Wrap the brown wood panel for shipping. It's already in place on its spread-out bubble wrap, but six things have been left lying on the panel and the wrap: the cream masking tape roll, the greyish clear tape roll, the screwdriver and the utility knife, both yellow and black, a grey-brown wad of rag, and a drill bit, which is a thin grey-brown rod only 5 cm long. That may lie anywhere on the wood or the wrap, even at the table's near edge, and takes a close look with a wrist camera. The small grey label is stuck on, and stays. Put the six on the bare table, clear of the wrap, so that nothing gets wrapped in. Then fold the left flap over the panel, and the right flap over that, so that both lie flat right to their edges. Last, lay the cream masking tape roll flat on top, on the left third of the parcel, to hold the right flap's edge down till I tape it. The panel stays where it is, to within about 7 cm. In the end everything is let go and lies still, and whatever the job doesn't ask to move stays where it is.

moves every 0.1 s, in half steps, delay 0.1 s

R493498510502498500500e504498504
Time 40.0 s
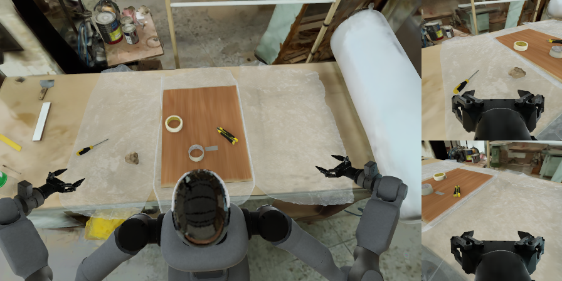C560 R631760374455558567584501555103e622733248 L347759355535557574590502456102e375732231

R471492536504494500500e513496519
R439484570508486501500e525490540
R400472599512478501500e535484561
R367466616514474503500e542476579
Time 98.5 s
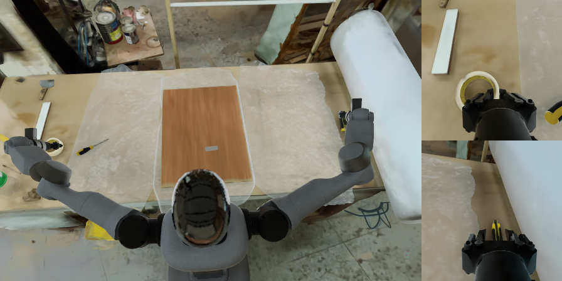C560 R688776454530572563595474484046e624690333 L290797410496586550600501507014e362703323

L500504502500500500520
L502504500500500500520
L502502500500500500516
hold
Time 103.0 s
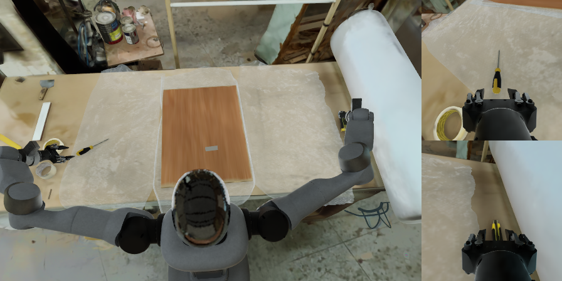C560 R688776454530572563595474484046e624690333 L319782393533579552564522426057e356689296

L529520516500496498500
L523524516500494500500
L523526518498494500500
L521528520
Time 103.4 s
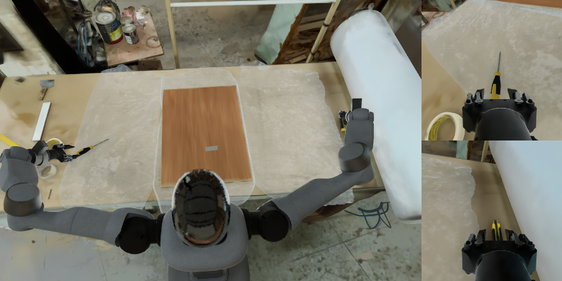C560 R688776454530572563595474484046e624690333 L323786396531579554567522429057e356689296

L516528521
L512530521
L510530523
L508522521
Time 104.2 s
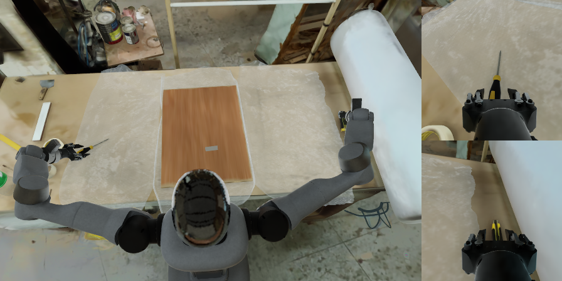C560 R688776454530572563595474484046e624690333 L328796403531579553568521429057e357691304

L498498502502500500460
L500498502500500500460
L500498502500500500472
L500498502500502500473
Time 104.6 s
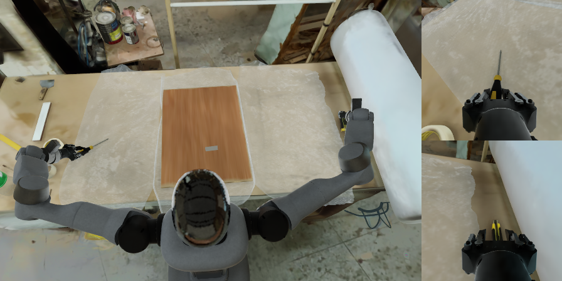C560 R688776454530572563595474484046e624690333 L328796403531579554568522430028e357691304

L500498502500500500473
hold
L500464500
L500430498
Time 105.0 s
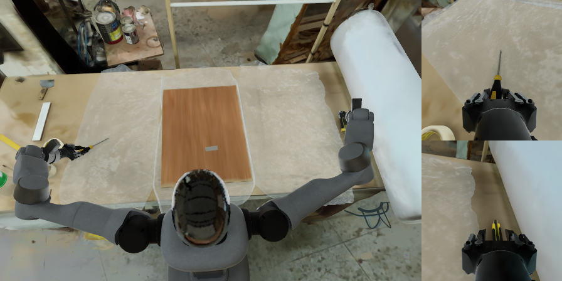C560 R688776454530572563595474484046e624690333 L328795403531579553568521429028e357691303

L502412506
L504416502
L504452500
L502484502
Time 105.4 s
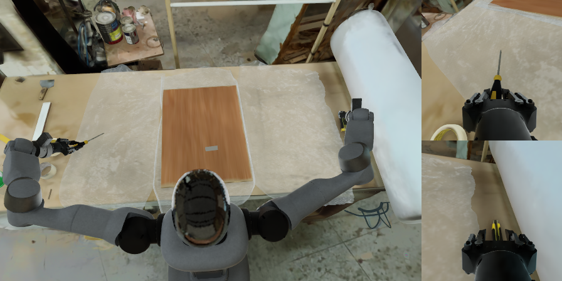C560 R688776454530572563595474484046e624690333 L328779403531579554568522430028e357686298

L502504496
hold
hold
L491498509500496500490e502500506
L467488536504482502490e505496518
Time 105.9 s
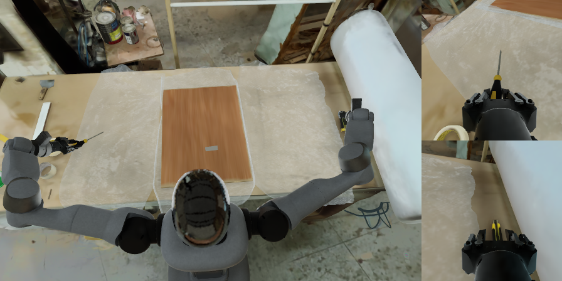C560 R688776454530572563595474484046e624690333 L328779403531579554568522430028e357685298

L430470571510464505490e510492533
L402456597514452505490e512494551
L382458605516442505490e517500565
L374466603514436507490e520508574
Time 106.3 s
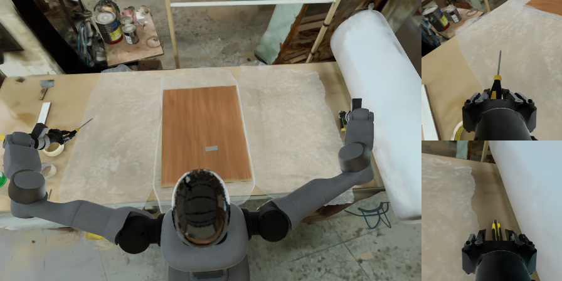C560 R688776454530572563595474484046e624690333 L310772422508573568587528460028e360685308

L381480591512436505490e522518578
L398496576510438503490e524530578
L414520554504442500490e524538574
L441538536500450496490e525544568
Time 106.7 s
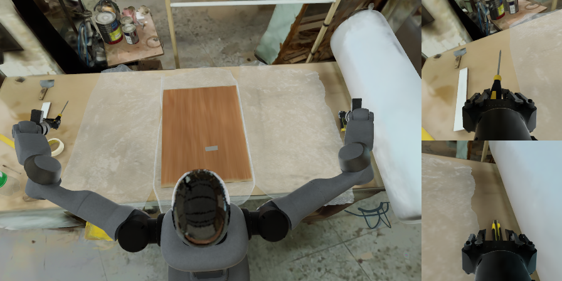C560 R688776454530572563595474484046e624690333 L290771436478569569595530501028e364688321

L458546519498458496490e522544556
L475542508496468496490e517538539
L488526503498482498490e510524523
L494504506e505510508
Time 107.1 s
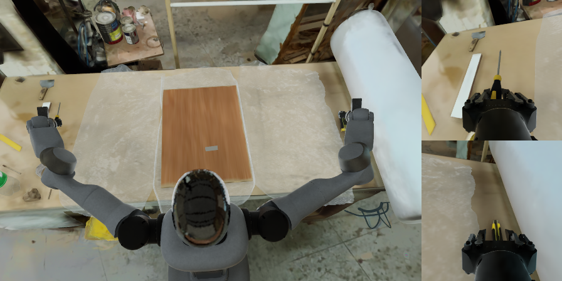C560 R688776454530572563595474484046e624690333 L283781440463572559593527527028e368696331

L496498502
hold
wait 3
L500526502
L500552502
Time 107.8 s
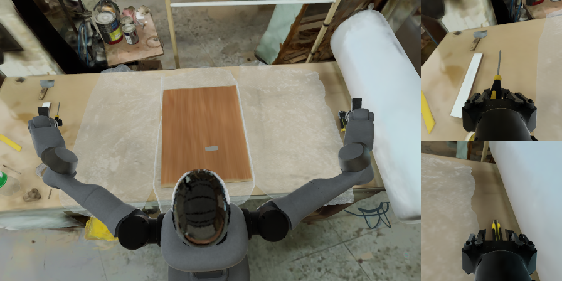C560 R688776454530572563595474484046e624690333 L283782440461571559592527528028e368698332

L500568498
L498562502
L498542502
L498522502
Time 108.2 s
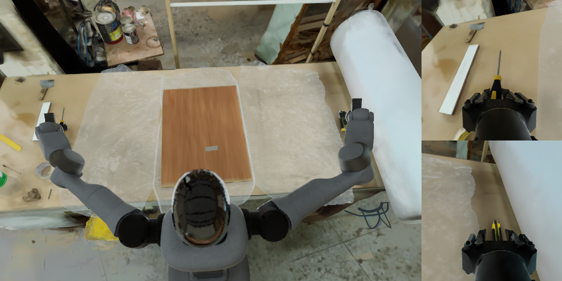C560 R688776454530572563595474484046e624690333 L283795440461572558592527528028e369706335

L498506504
L500508502
L502502504500500500524
L502500504500500500524
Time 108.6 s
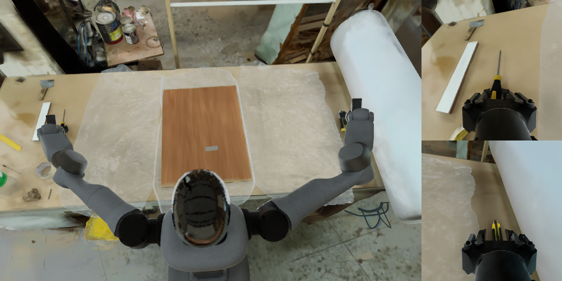C560 R688776454530572563595474484046e624690333 L282797439461571558592527528028e370708335

L502498504500500500521
L502500500500500500506
hold
hold
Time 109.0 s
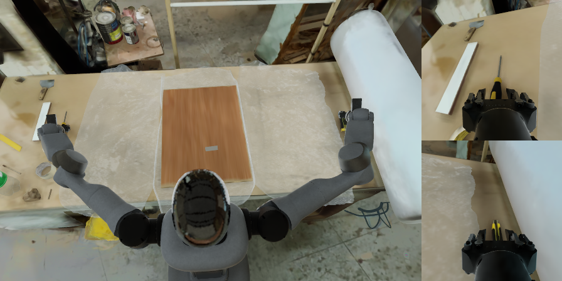C560 R688776454530572563595474484046e624690333 L283797440461571558592527528050e370708336

hold
L498462498
L498422498
L498406502502500498494
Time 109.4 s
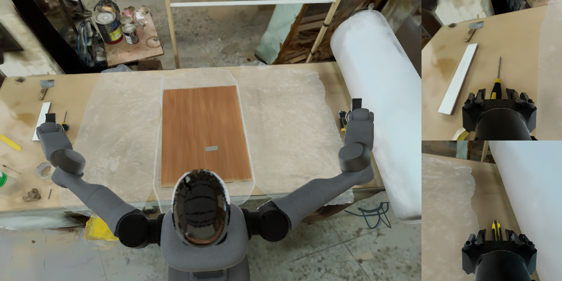C560 R688776454530572563595474484046e624690333 L282789440461571558592528528050e369703334

L504418500500500498494
L504420498
L504416500
L502454500
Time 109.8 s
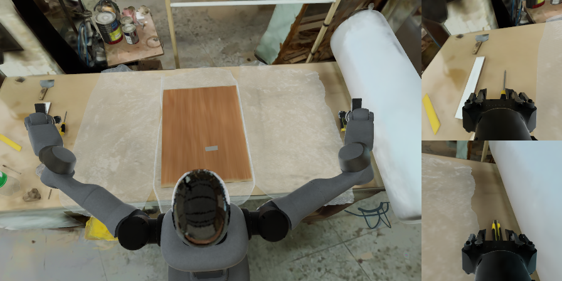C560 R688776454530572563595474484046e624690333 L283773440461571558592527528045e368694331

L500488500
L500504496
hold
hold
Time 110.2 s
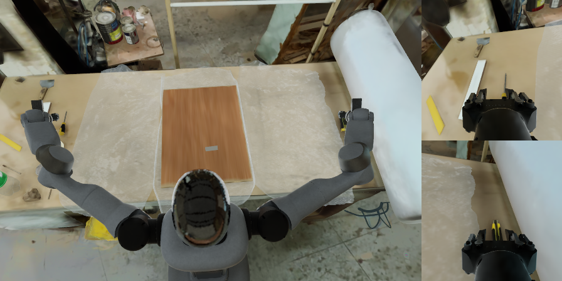C560 R688776454530572563595474484046e624690333 L283769440461571559592527528045e368691330

L500498498498502502500e500498500
L500492500495504508500e502492500
L502482504495508514500e506482500
L501470508492516521500e508470501
L501460508488520529500e510462499
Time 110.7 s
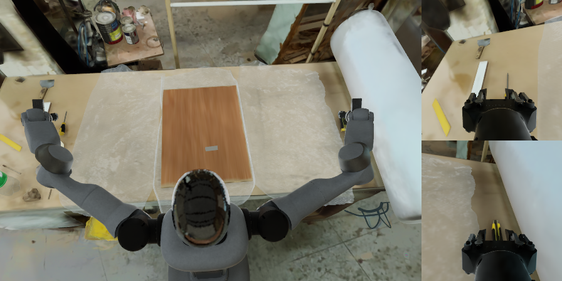C560 R688776454530572563595474484046e624690333 L282767440458570558591535523045e369688329

L500448506485522535500e512454495
L502438504485526541500e515444491
L500430496483530545500e517436485
L503426488478532546500e520432479
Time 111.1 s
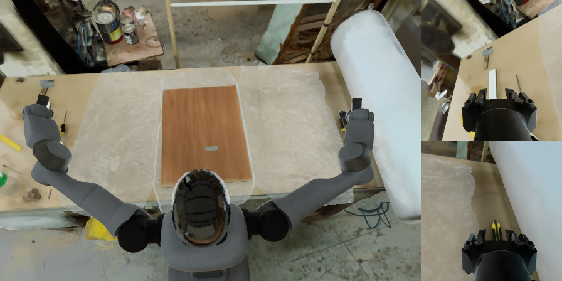C560 R688776454530572563595474484046e624690333 L280754441449563559579561503045e371678328

L504420478478534546500e520428471
L505420466476536546500e523424462
L504428446474536546500e524424454
L507438430473536542500e526424444
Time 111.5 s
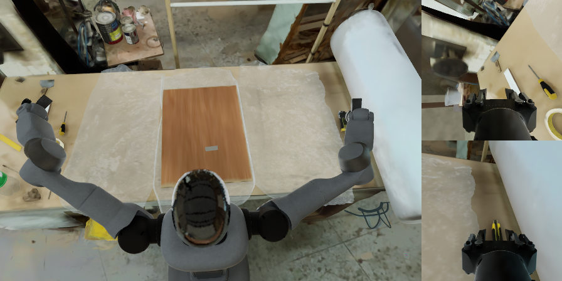C560 R688776454530572563595474484046e624690333 L280736435443553563550583474045e376663321

L511452409471536536500e527426434
L513468387470534530500e530430424
L518490365468530524500e530434416
L526512346469528518500e531442410
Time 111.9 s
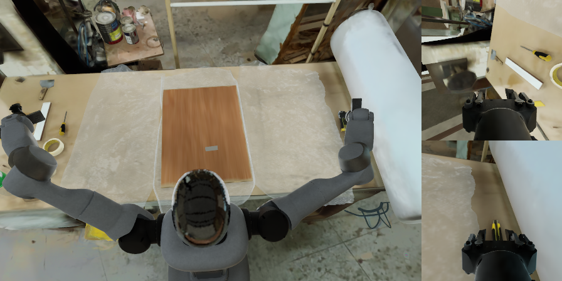C560 R688776454530572563595474484046e624690333 L281725415446552566516584447045e381648307

L539534330469526508500e531450404
L552554319470524500500e532460398
L568568317473522492500e532468396
L584582316477520484500e532478396
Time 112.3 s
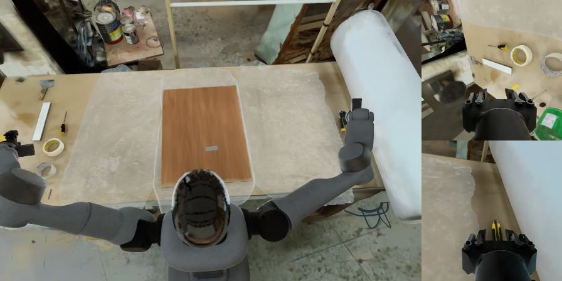C560 R688776454530572563595474484046e624690333 L289732380456563563498570429045e388639287

L602590325482518479500e530488398
L617594338484516475500e530496402
L631592360488516473500e529502408
L637584380492514471500e527508414
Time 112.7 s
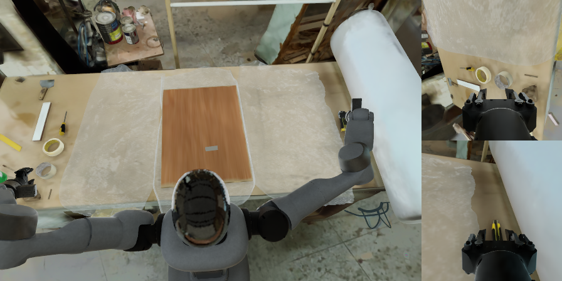C560 R688776454530572563595474484046e624690333 L309749345474577558497560420045e394636266

L638576400496512470500e524512424
L630564422500512472500e521514433
L617552441500510476500e518514443
L596538457502508480500e515512455
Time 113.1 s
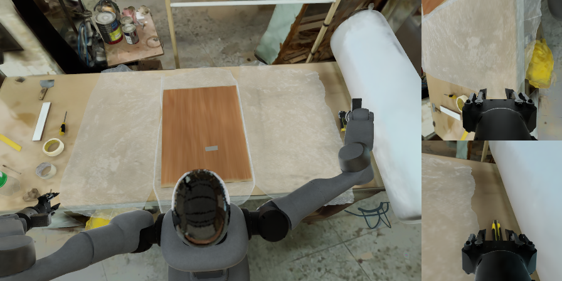C560 R688776454530572563595474484046e624690333 L336764325495582558501558418045e399639252

L572524471501506486500e510510469
L543514485501504492500e507506481
L518504495e503502492
L506500498
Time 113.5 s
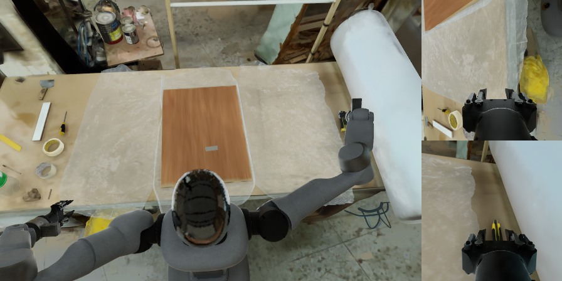C560 R688776454530572563595474484046e624690333 L348769320504581558503558419045e400641245

hold
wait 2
L483522491512500501500
L463542483526500502500
L461542485524498500500
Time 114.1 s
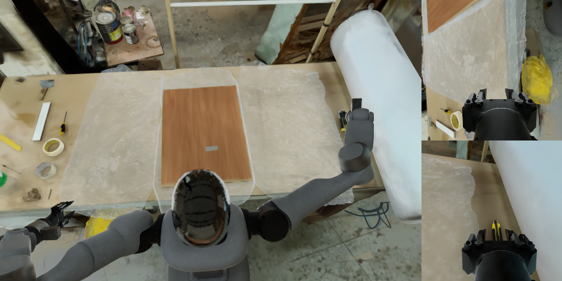C560 R688776454530572563595474484046e624690333 L346773318505576565501565424045e397648239

L457540485526498502500
L453546484534498503500e453588456
L467534485520496502500e463550489
L469534484520498502500
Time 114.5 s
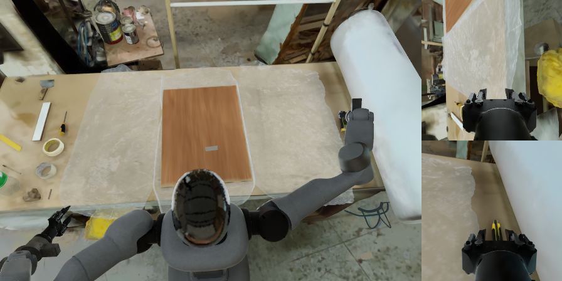C560 R688776454530572563595474484046e624690333 L340780316504563578502578437045e389663229

L467538489532500502500
L467550485536498503500e455600481
L469542488536496505500e456596495
L479542486534498503500
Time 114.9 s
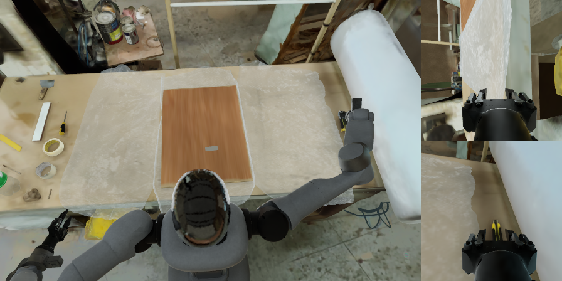C560 R688776454530572563595474484046e624690333 L335787315503542591500591458045e382680225

L483538491534498503500
L483544517518498503500
L487550541e464546529
L493530540e468522532
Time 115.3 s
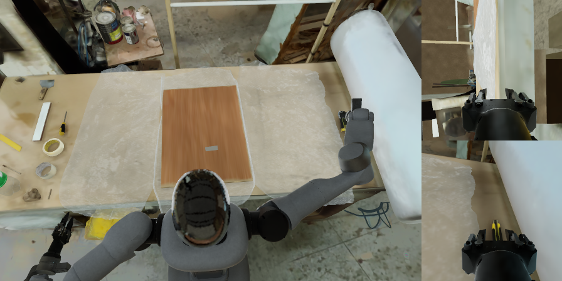C560 R688776454530572563595474484046e624690333 L332795316502525597499597475045e377697225

L498514532
L494502532
L497480534
L500462526
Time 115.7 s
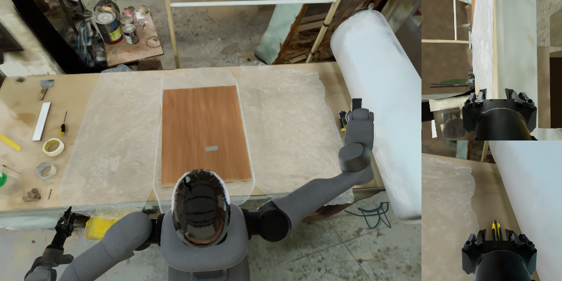C560 R688776454530572563595474484046e624690333 L331798324502526597499597474045e373699229

L489470513503506514500
L481480511508510529500e491508509
L471486510507510535500
L471488508505512535500
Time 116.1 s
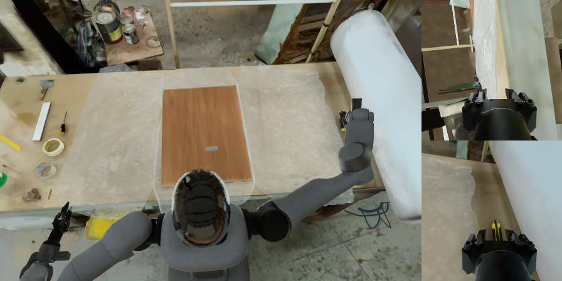C560 R688776454530572563595474484046e624690333 L329792327504523597485596478045e372698230

L471484506507512535500
L472484504508514533500
L478480500504518530500
L480474498500520530500
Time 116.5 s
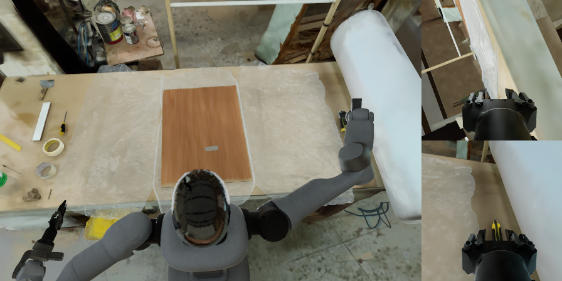C560 R688776454530572563595474484046e624690333 L325788328511519598458590487045e370701232

L484470499498522530500e498498504
L488470499496524530500e498498504
L488478499501512516500
L490492499
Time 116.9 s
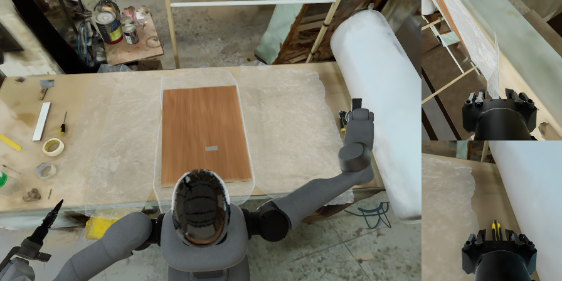C560 R688776454530572563595474484046e624690333 L324783328521523595442581493045e369701233

hold
hold
hold
L500488502495510512500
L502476500492522521500
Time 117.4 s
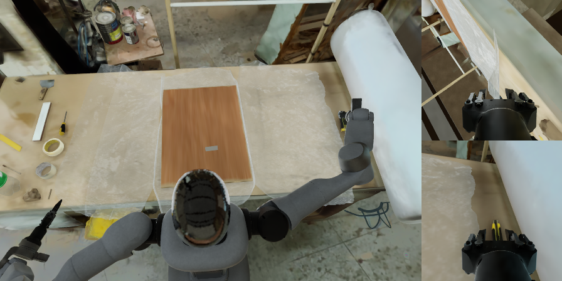C560 R688776454530572563595474484046e624690333 L323783327522524594440580494045e369700234

L502470502490526525500
L504474504486524525500
L508474507484524523500e502468506
L511474511484524521500e504468506
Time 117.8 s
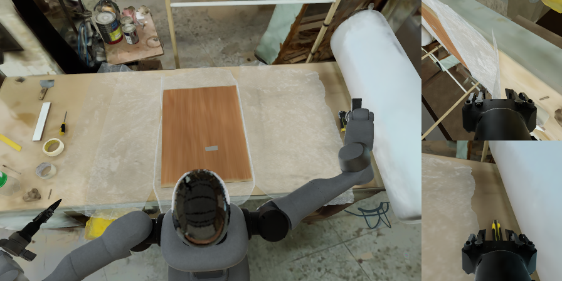C560 R688776454530572563595474484046e624690333 L325778328534537586427568499045e367694238

L509476537485518519500
L507484561481516517500
L512490551487512509500
L510496555496506504493
